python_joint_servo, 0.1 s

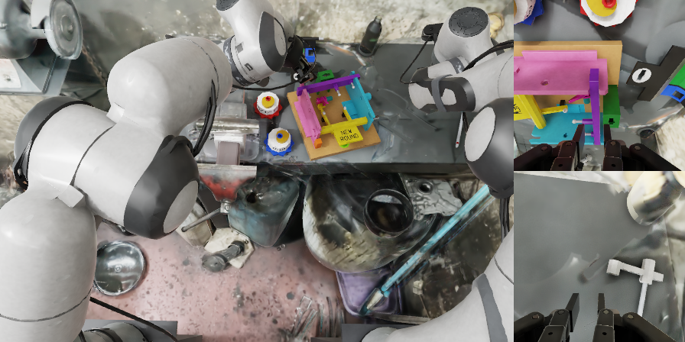R joints -13 41 -3 -98 -32 157 16, 725 -522 72, 29 -32 -90, -10 -95 30, 24. L joints -29 43 1 -84 -45 144 -103, 686 -137 148, 16 -54 -83, 96 28 0, 24. Camera 72 -2 922, 39 0 -92, 2 -100 1
right.servo_j([-0.220, 0.718, -0.051, -1.708, -0.557, 2.742, 0.271])
right.gripper.move(0.024)
left.servo_j([-0.502, 0.752, 0.010, -1.463, -0.780, 2.515, -1.793])
left.gripper.move(0.024)

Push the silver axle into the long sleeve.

right.servo_j([-0.137, 0.797, -0.139, -1.609, -0.609, 2.698, 0.458])
left.gripper.move(0.023)
